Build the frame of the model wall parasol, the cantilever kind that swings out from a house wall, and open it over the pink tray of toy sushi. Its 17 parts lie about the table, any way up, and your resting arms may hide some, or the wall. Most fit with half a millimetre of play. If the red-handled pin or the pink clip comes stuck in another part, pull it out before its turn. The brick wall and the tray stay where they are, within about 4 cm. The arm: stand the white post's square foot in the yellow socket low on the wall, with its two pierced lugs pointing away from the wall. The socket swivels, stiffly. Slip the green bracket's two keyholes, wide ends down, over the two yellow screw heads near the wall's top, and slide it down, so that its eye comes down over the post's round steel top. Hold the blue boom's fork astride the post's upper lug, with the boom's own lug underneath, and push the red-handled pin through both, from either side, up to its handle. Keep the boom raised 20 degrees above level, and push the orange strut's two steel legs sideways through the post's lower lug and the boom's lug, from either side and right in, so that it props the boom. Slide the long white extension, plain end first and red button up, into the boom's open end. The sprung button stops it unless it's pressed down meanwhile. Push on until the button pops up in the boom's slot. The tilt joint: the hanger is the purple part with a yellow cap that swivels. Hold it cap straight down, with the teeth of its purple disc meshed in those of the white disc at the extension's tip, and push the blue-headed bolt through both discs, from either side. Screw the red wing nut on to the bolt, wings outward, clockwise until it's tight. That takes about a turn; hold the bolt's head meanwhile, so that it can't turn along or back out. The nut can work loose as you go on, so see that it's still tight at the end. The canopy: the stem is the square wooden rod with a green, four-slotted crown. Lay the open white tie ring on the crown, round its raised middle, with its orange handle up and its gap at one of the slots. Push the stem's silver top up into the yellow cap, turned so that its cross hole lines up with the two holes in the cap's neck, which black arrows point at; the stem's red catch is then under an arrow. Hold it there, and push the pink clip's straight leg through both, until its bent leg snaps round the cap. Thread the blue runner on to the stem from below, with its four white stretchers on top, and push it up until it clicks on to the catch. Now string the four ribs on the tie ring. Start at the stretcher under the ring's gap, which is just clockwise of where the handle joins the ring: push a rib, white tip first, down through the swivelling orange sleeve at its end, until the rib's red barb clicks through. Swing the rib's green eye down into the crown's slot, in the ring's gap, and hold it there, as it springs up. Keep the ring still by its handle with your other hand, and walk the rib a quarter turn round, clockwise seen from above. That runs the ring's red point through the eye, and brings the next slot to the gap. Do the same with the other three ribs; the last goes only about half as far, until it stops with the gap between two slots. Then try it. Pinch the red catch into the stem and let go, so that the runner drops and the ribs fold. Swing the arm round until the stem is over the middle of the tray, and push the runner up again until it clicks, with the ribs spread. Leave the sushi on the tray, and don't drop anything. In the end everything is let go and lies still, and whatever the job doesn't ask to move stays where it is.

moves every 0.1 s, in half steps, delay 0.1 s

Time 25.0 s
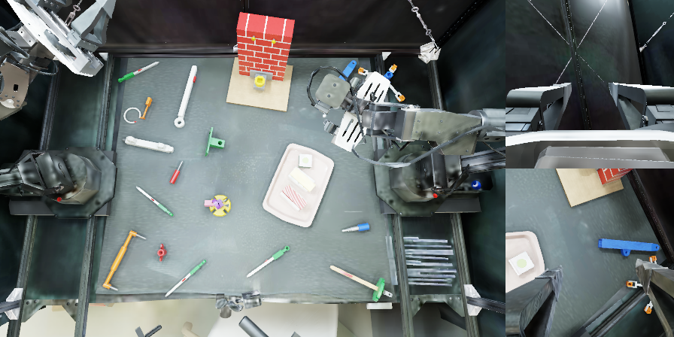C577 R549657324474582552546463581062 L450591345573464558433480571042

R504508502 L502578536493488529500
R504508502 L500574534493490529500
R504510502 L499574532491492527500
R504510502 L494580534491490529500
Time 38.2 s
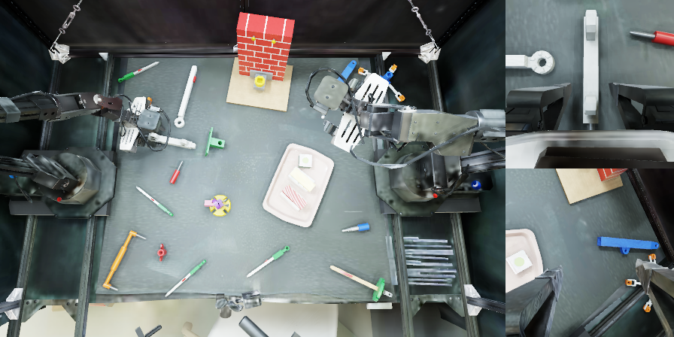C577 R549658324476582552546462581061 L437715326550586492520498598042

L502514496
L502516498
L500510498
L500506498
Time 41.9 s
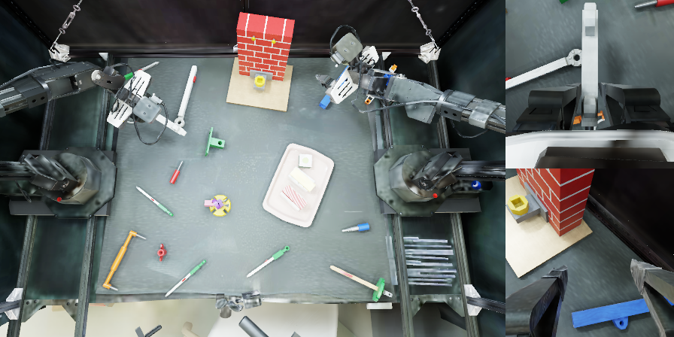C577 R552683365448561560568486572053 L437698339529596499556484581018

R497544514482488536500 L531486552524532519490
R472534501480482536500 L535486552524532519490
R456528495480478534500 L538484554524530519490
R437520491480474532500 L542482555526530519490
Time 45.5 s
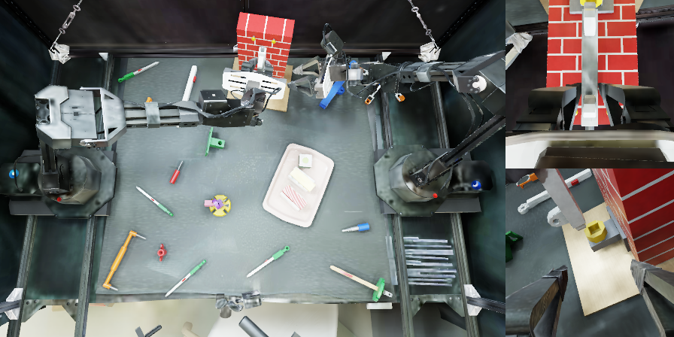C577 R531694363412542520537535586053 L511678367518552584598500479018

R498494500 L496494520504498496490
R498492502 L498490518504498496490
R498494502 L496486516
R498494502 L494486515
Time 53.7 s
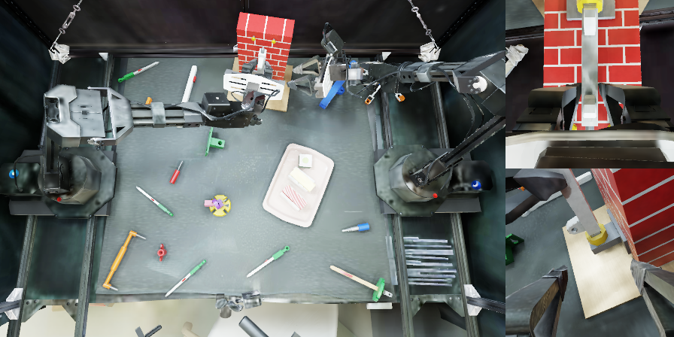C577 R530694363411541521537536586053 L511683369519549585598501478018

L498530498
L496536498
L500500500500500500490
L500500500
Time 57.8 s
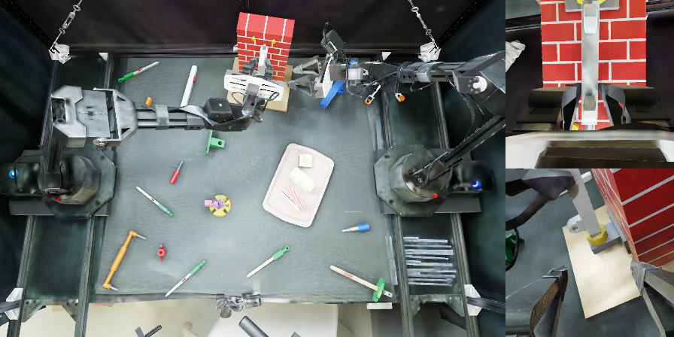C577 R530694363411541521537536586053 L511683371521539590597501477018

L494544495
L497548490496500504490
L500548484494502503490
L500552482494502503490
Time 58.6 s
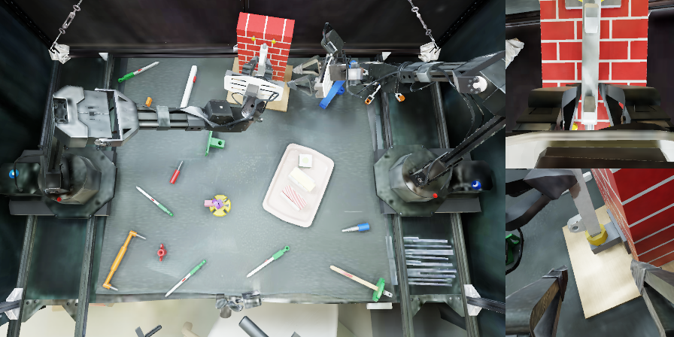C577 R530694363411541521537536586053 L511683372521537590597500477018

L500506498
L498510498
L499504494498500500490
L501496492
L499490492498500498490
L499488490498498496490
L501484488
L500488484502498498490
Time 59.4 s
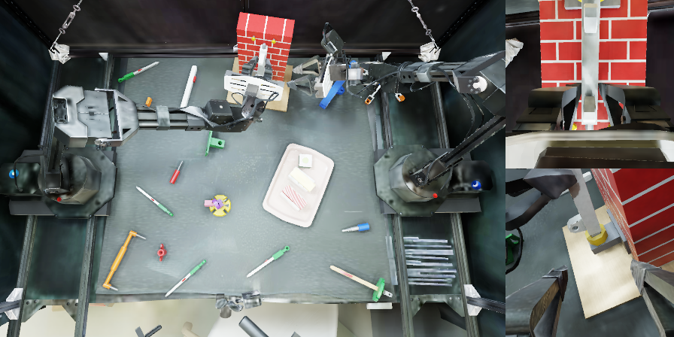C577 R530694363411541521537536586053 L511683372521537590598500478018

L500488480504498498490
L501492476508498501490
L499498476508498503490
L502500480
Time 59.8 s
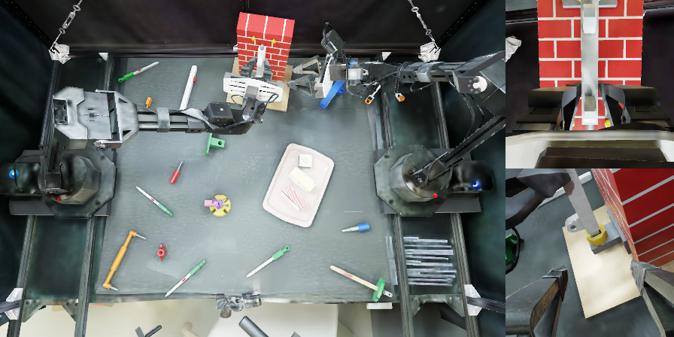C577 R530694363411541521537536586053 L510682370518535592598500480018

L501500486
L499500492500500500490
L498496496500498498490
L498496496
L498496496
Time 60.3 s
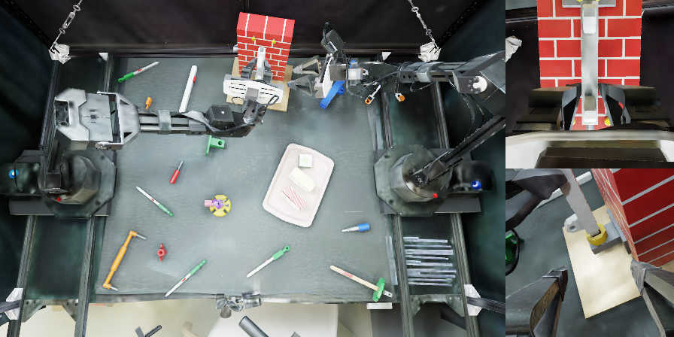C577 R530694363411541521537536586053 L510682370518534592598500481018

L500498496
L498496496
L500496496
L500496496
L500496496
L500496496
L500496498
L500498496
L500496496
L500496496
L500496496
L500496496
L500496496
L500496496
L500496496
L500496498
L502496496
L500498496
hold
L502496496
L502496496
hold
L500492498
L500486498500502502490
L500484498502504500490
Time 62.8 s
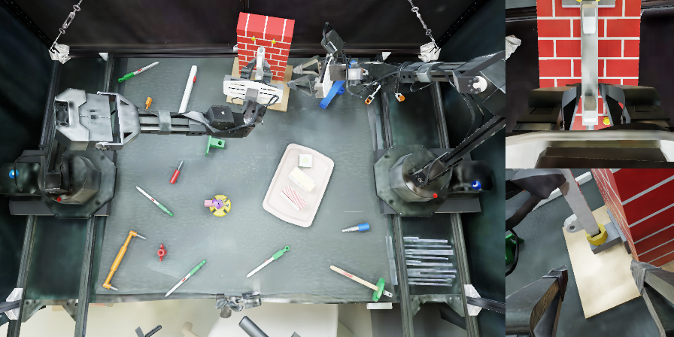C577 R530694363411541521537536586053 L510682370517534592598500481017

L504484498504506500490
L502482498504504498490
L502484498
L502490498
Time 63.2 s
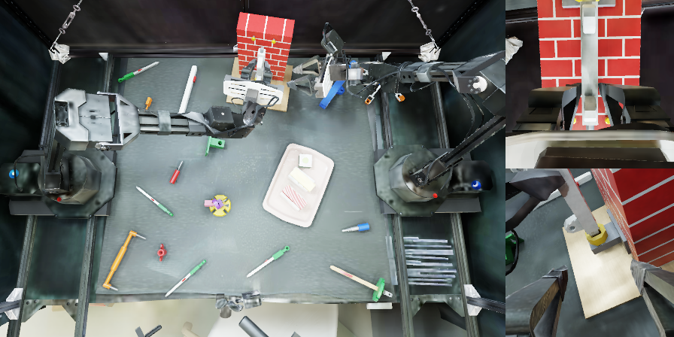C577 R530694363411541521537536586053 L510682369518534592598501480018

L502494496
L502496496
L502494496
L502496498
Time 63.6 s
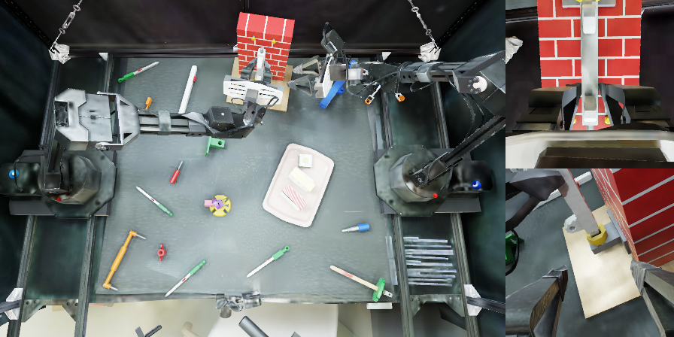C577 R530694363411541521537536586053 L510682369518533593598501480018

L502494498
L502494498
L502494496
L502492498
L502494498
L502494498
L504494498
L502494498
L502494498
L504492496
L502492498
L502494498
L502492498
L504492496
L504492496
L502494498
L502492498
L502494498
L502494498
L502492498
L502494498
L502494498
L502488498
L502482498
L504476498
L504472498500500496490
L504478498500498496490
L502488500501496494490
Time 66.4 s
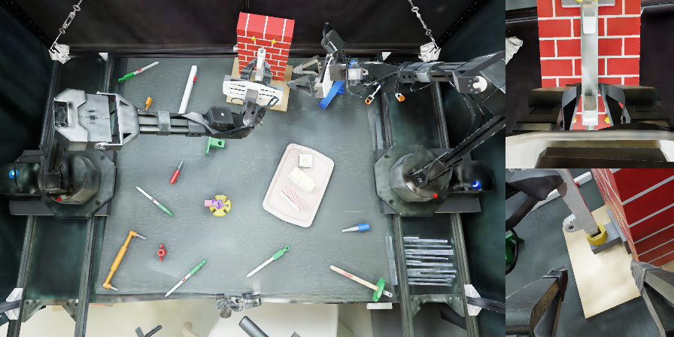C577 R530694363411541521537536586053 L510681369518533593598502481017

L504492500501496494490
L506496499
L508498499
L504502498
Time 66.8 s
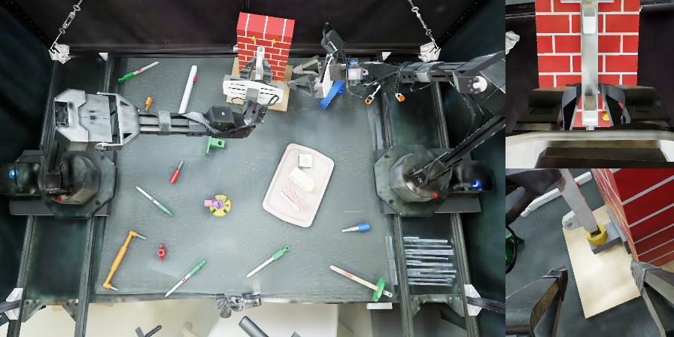C577 R530694363411541521537536586053 L509681369516533593598500483017

L502504496
L502504496
L502502498
L502504496
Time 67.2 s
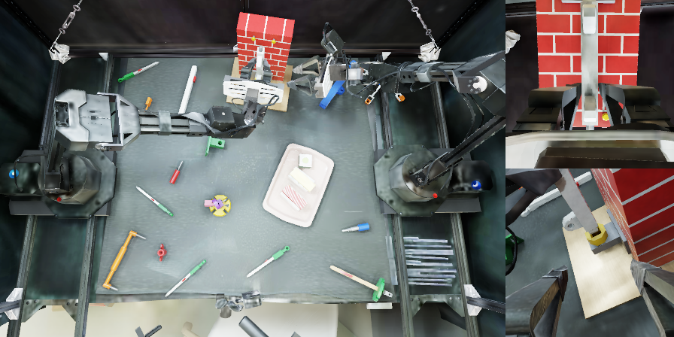C577 R530694363411541521537536586053 L509681369516533593599499483017

L504502496
L502504496
L504502496
L502504498
L502504496
L502506496
L502504496
L502504496
L502504498
L502504498
hold
L500506498
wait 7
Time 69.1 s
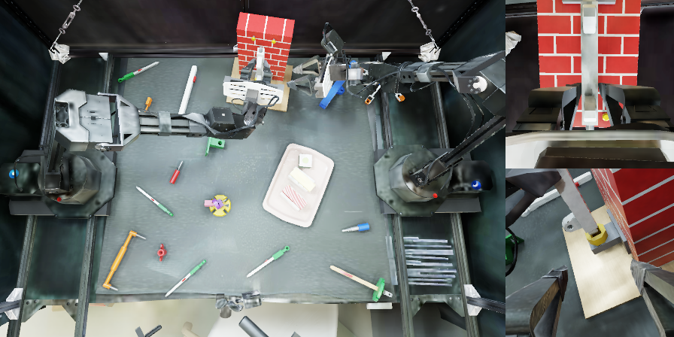C577 R530694363411541521537536586053 L510681369517532593598499482018

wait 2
L499502506498500504490
L499506512
L499502514
L499502512
L499502510
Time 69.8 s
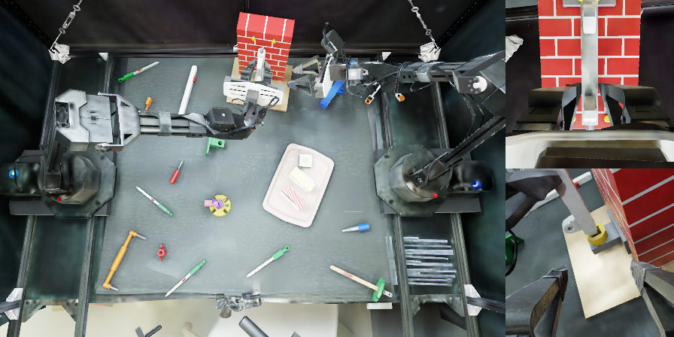C577 R530694363411541521537536586053 L510681369517533593598500482017

L495506512500496502490
L493512511500496504490
L491514511
L493514509
L491516509
L491516509
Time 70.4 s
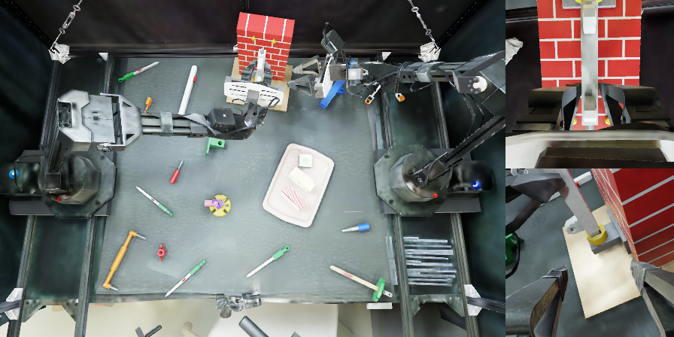C577 R530694363411541521537536586053 L510682369517532593598501481018

L491518509
L491522509
L489522509
L489522509
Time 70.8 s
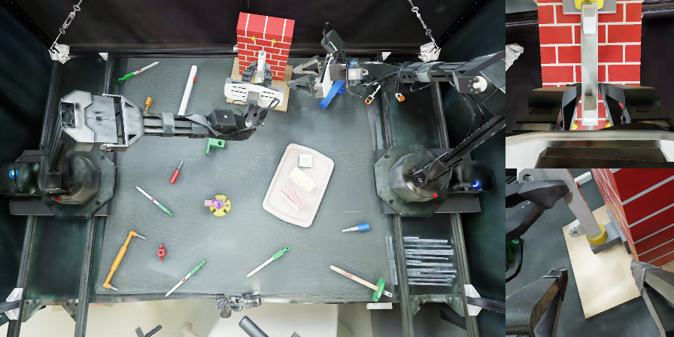C577 R530694363411541521537536586053 L510684369517533593598502481018

L491524509
L500500500500500500490
L500500500
hold
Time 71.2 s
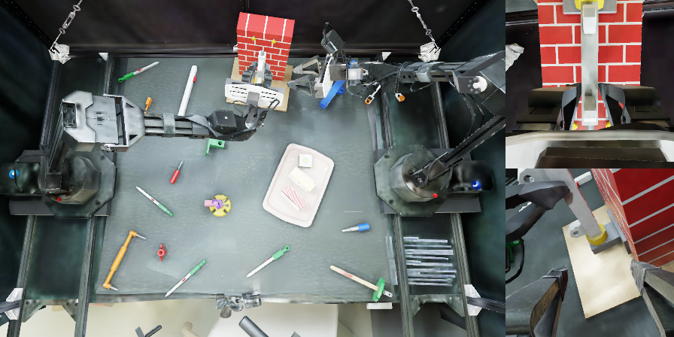C577 R530694363411541521537536586053 L510684369517532593598501481018

hold
L498502502498498500519
L498500502498500498519
L500498504500500498515
L500498502
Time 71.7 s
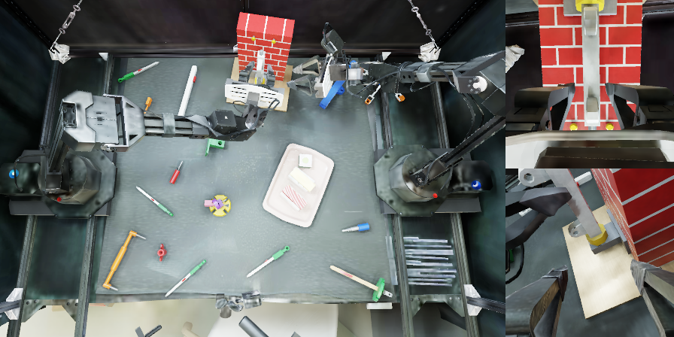C577 R530694363411541521537536586053 L511685369518532593598501481035

L498498502
hold
hold
L496496504
hold
L498498504
L500496502
hold
L498496504
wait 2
L494492477
L491484453
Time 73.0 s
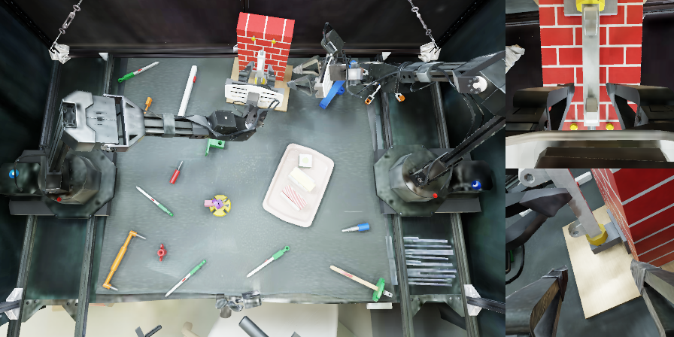C577 R530694363411541521537536586053 L510685369517532593598501482035

L483476430496498500500
L481466415494498499500
L480470427492498499500
L462492444481492506500
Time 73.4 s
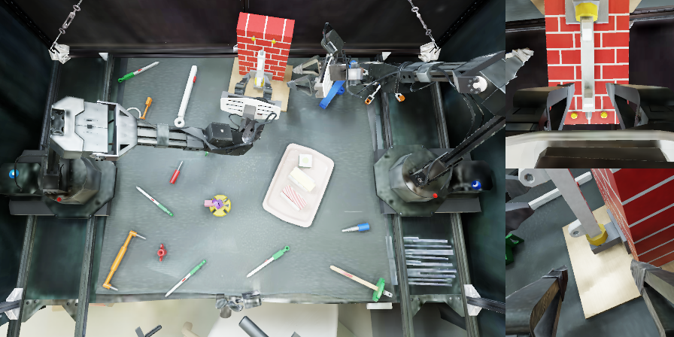C577 R530694363411541521537536586053 L507683356516535592598501482035

L445510454471488511500
L455510471477490510500
L453514467473492509500
L446522458466492513500
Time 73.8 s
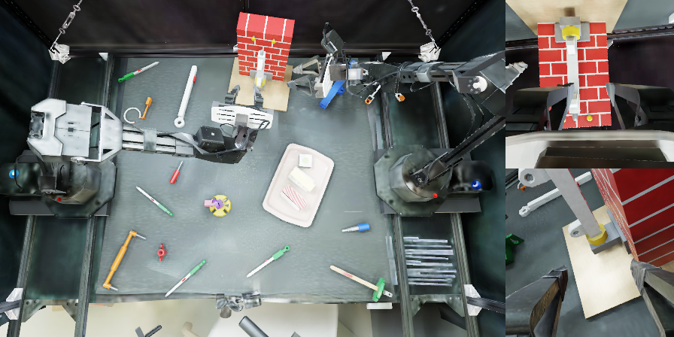C577 R530694363411541521537536586053 L499686350507549587599506488035

L462512464475494509500
L460514458473494509500
L453520449467494511500
L464512460473496507500
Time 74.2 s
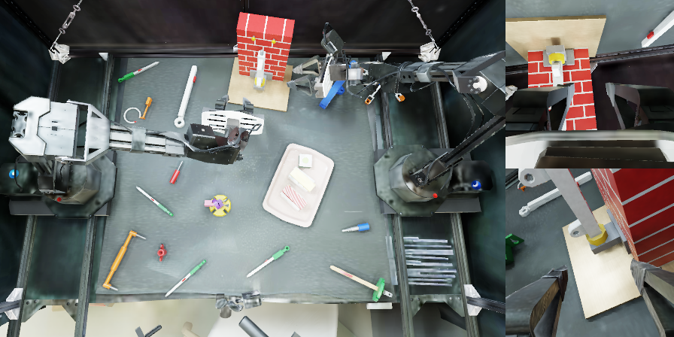C577 R530694363411541521537536586053 L491690343500564577599511491035

L465514454471496507500
L458520445465496510500
L467514454473498507500
L467514448471500507495
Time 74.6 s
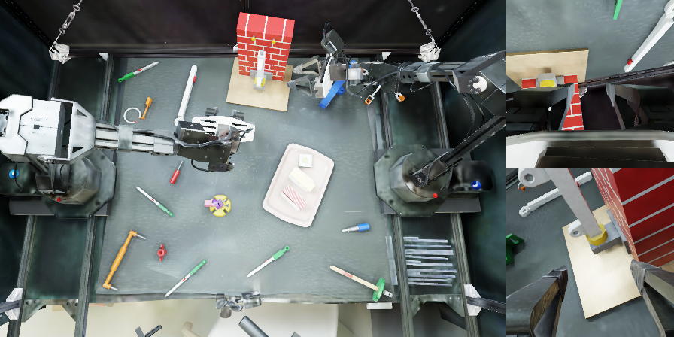C577 R530694363411541521537536586053 L484693336494576565599515492035

L462518438465500508495
L471514449471500505500
L470514444469500505500
L465516432463502506500
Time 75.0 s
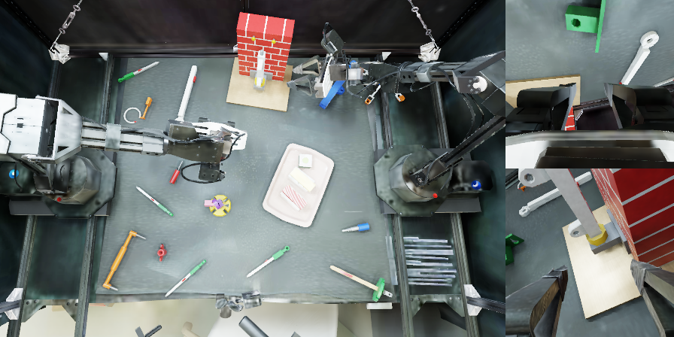C577 R530694363411541521537536586053 L479695328491585551598517490031

L474514445469502505500
L477516449472500503500
L477518447472502503500
L477516451474502501500
